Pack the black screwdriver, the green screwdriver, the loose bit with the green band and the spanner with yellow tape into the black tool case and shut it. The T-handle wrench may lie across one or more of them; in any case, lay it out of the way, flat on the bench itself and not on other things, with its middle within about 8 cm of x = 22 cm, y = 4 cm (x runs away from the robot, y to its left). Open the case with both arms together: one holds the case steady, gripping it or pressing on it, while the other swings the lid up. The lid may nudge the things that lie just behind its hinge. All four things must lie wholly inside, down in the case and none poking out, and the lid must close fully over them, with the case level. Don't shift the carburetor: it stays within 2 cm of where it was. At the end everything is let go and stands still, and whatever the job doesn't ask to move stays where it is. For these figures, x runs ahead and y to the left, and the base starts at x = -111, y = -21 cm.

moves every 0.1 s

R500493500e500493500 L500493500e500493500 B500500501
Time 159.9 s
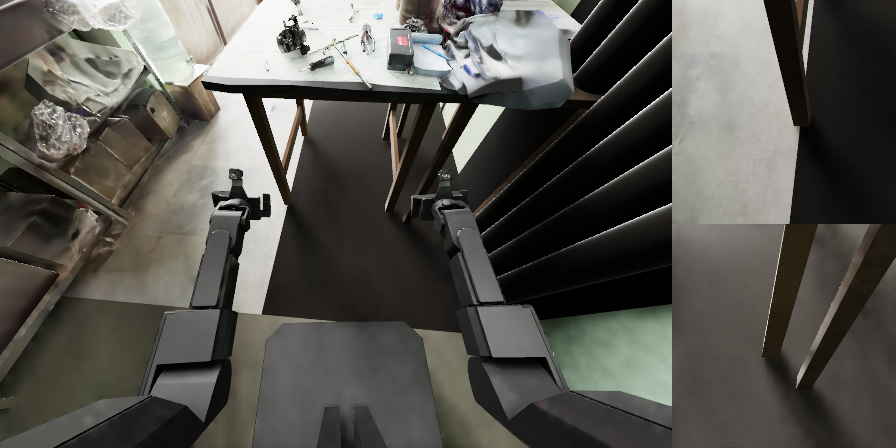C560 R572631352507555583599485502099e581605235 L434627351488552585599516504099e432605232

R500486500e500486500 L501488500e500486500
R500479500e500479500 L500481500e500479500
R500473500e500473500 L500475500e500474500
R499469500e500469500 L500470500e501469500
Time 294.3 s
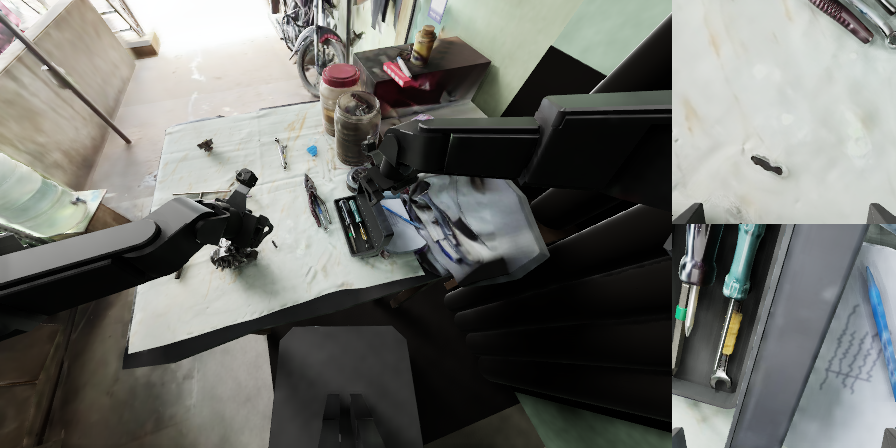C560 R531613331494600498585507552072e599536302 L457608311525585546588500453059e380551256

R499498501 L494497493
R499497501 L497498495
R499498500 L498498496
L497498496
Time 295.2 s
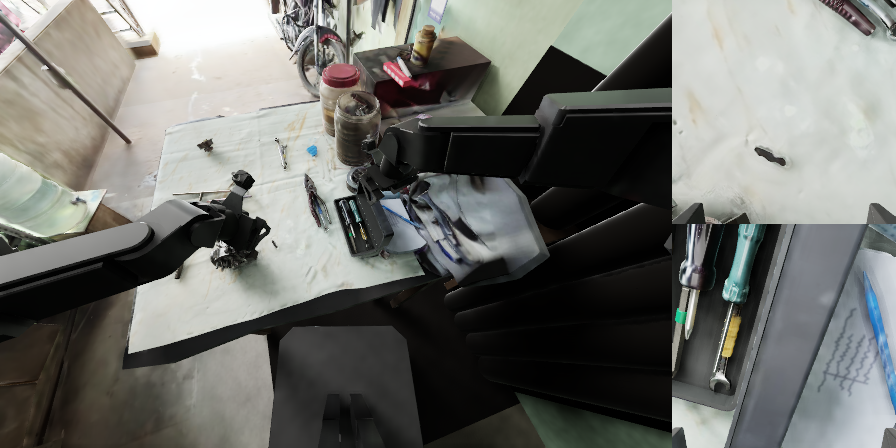C560 R531612332493600499585506552072e599536302 L456608310525585546588500453059e379549255

hold
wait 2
R497506503499499501500
R494513507499498501500
R496520507
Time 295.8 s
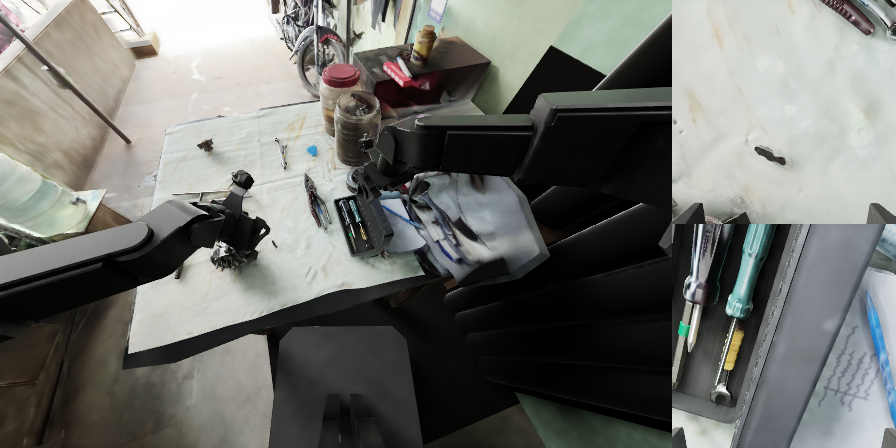C560 R529613335492600499584507554072e597537303 L456608310525585546588500453059e379549255

R498525503
R501530496
R502531494
R502528495
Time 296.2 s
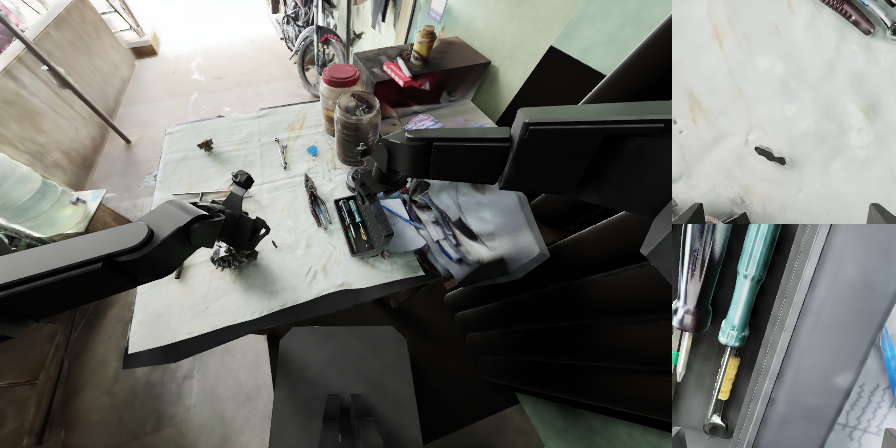C560 R528621335492600499584508553072e594541304 L456608310525585546588500453059e379549255

R502526496
R501518496499500499487
R502511495499500498487
R499506495500500496484
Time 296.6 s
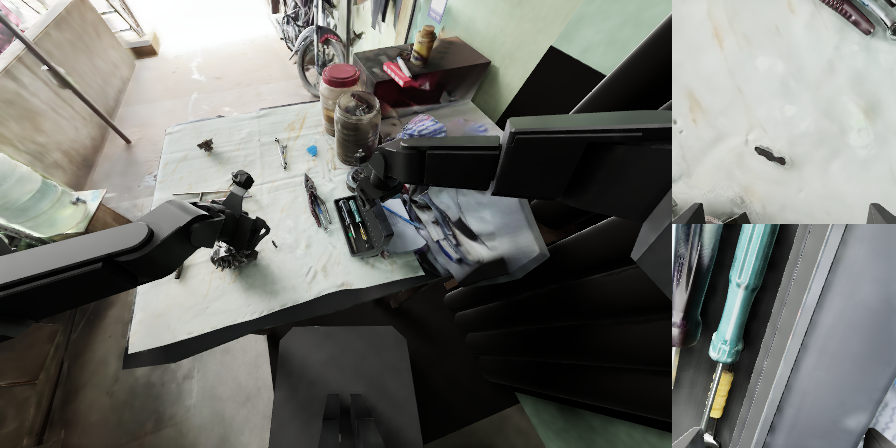C560 R528626335493600499585506553057e592543304 L456608310525585546588500453059e379549255

R497504495500500495493
R489501494501499491500
R486499494503499486500
R481497496504497486500
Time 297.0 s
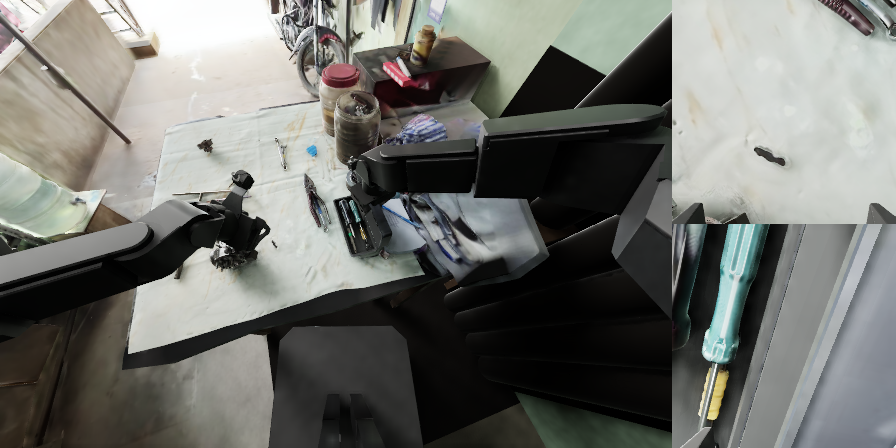C560 R525627333509600501585492552051e583543307 L456608310525585546588500453059e379549255

R480497497504497488500
R485500498504499488500
R489502500503500488500
R490503503503499489509
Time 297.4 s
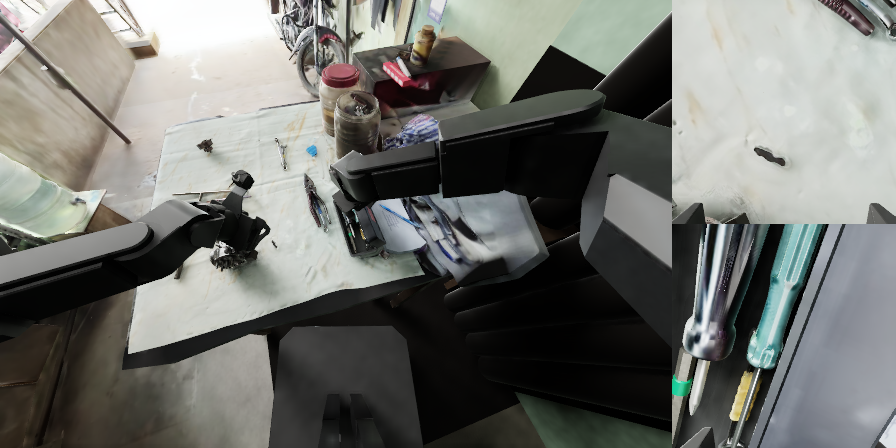C560 R519627330523597504582478553051e570542310 L456608310525585546588500453059e379549255

R492504505504499491509
R495506505503501492514
R497508505502501493510e473496501
R497510504502501494512e476498500
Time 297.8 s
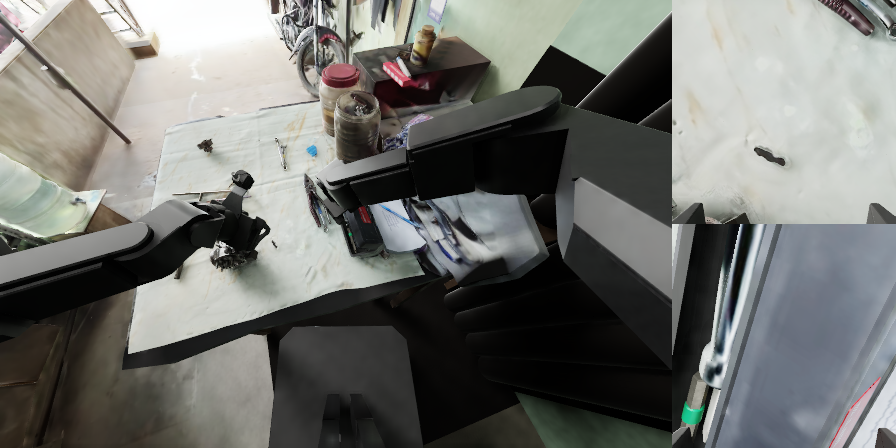C560 R515631331534594507578467553069e557542311 L456608310525585546588500453059e379549255

R497509504502500495507
R499509506502500497512
R503512503501501497509
R504512500500501497510
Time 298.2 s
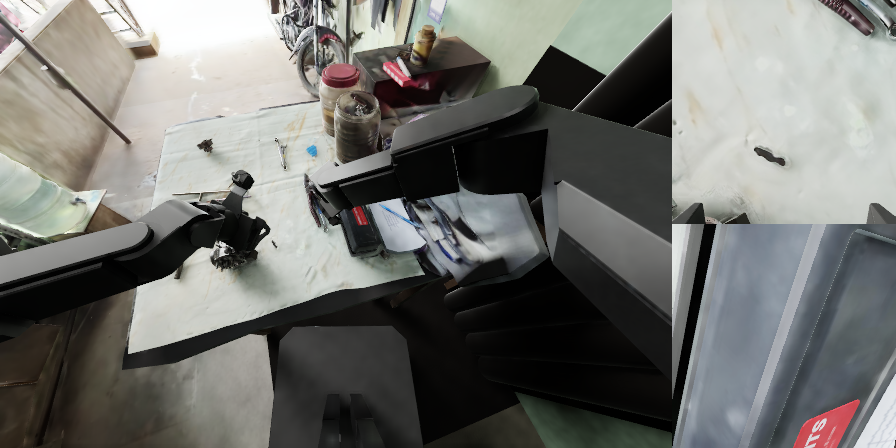C560 R514632333538592510577462551082e552542311 L456608310525585546588500453059e379549255

R504512498500501498506
R499508496500501499515
R493504494499500499513
R488499492499499500508
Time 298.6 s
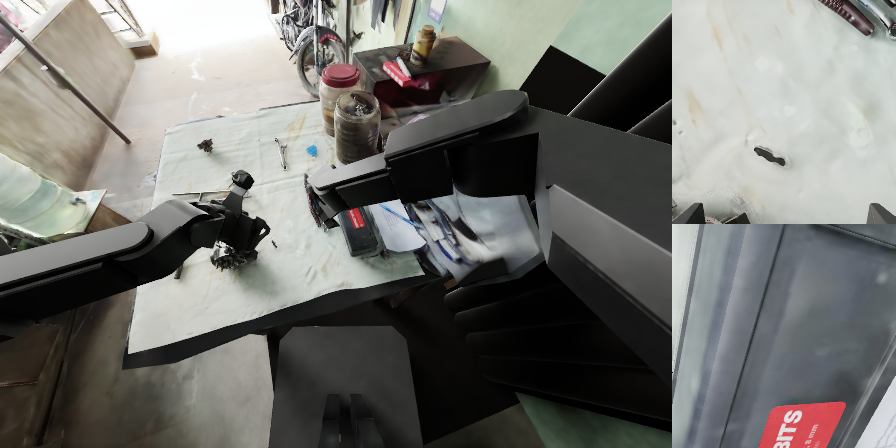C560 R512633333539591510577461551098e550543310 L456608310525585546588500453059e379549255

R487495492
R496483494
R500471494
R508465495501496507500
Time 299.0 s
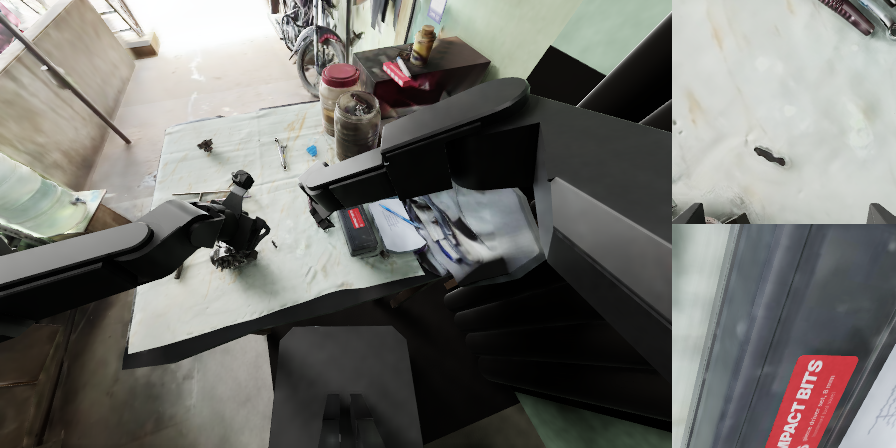C560 R509626330538592511576462553098e551539311 L456608310525585546588500453059e379549255

R515468493503493514500
R530476487501493516500
R530478484501492516500
R520479485501493514500
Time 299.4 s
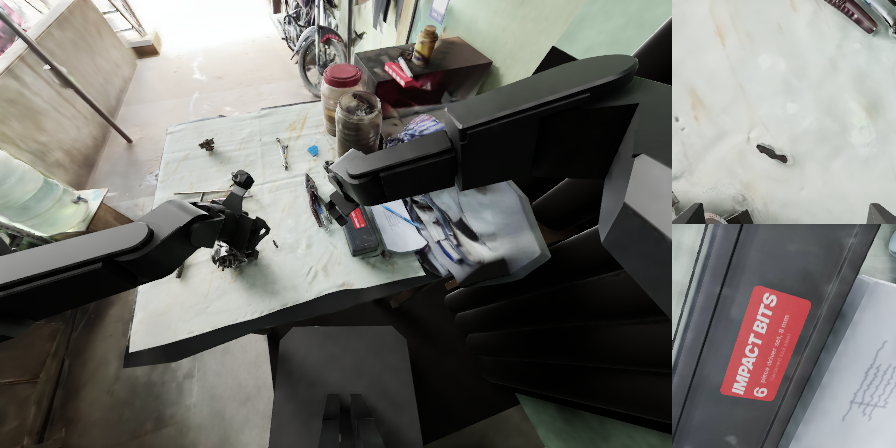C560 R517619328520597516577474558098e570535312 L456608310525585546588500453059e379549255

R514482487501494511500
R507488494501496506500
R505493498
R502495502
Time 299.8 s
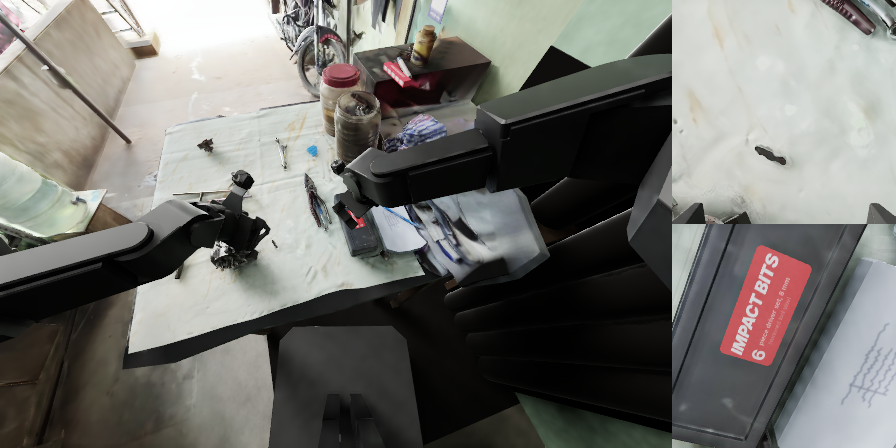C560 R520615324511598517576481562098e580533310 L456608310525585546588500453059e379549255

R502495502
R502495503
R503497502
R503498502
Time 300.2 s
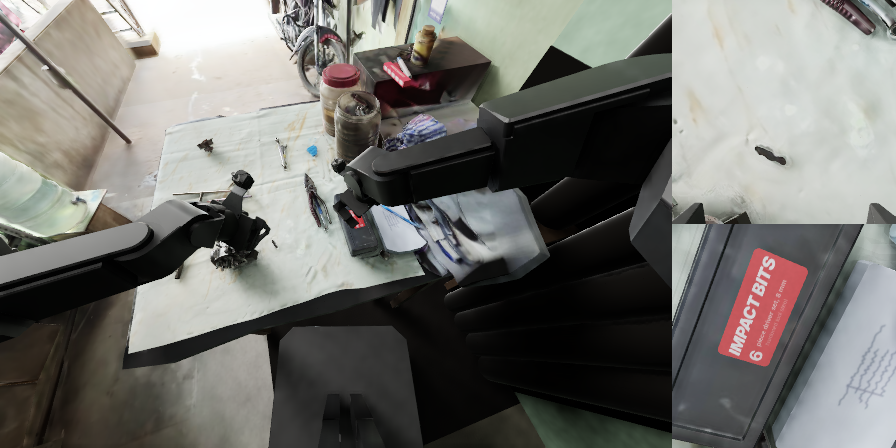C560 R520615324510598518576481562098e581533310 L456608310525585546588500453059e379549255

R501498501
hold
hold
hold
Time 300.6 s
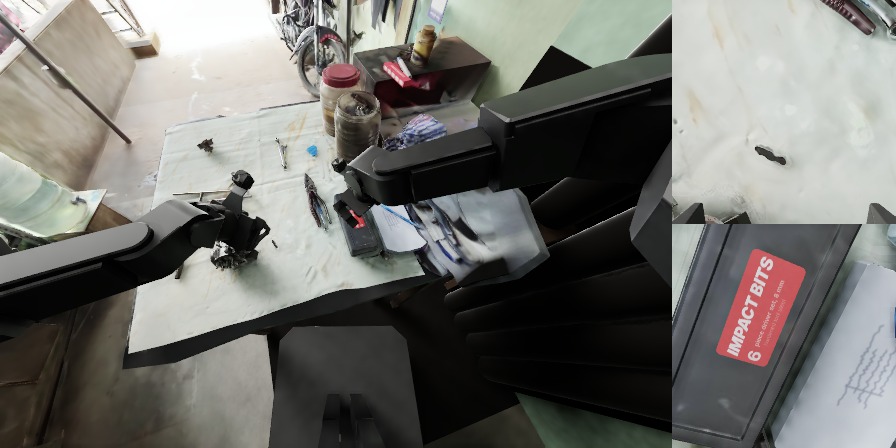C560 R520614324510598518576481562098e581533310 L456608310525585546588500453059e379549255

hold
hold
hold
hold
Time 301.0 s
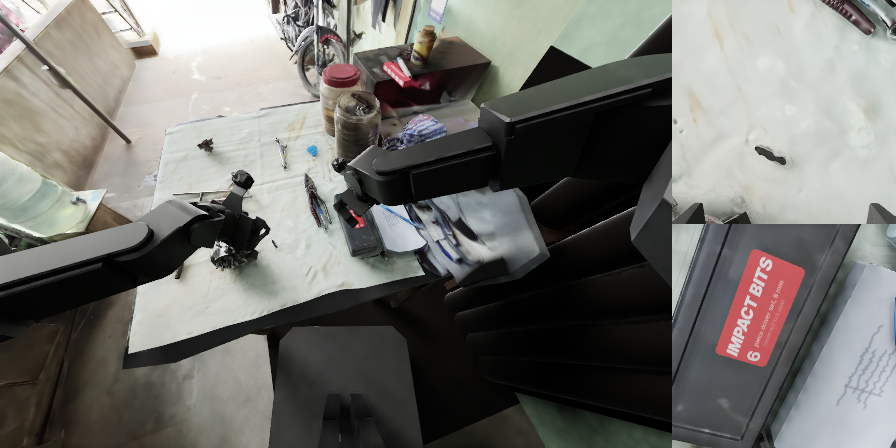C560 R521614325510598518576481562098e581533310 L456608310525585546588500453059e379549255

hold
hold
hold
hold
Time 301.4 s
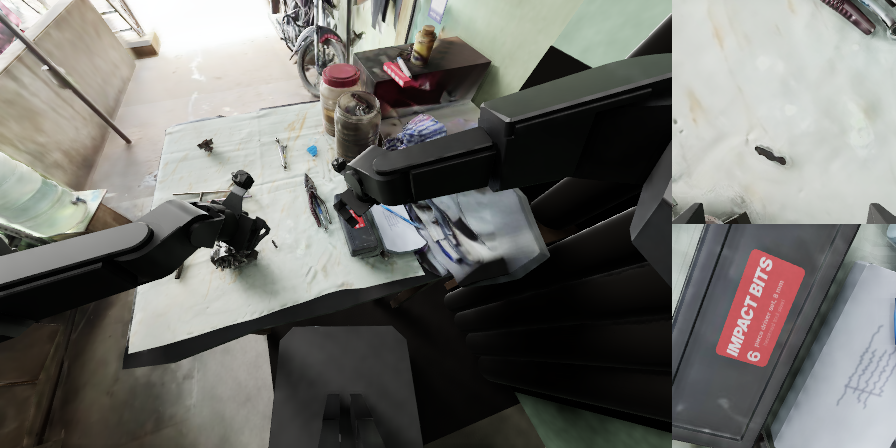C560 R521614325510598518576481562098e581533310 L456608310525585546588500453059e379549255

done
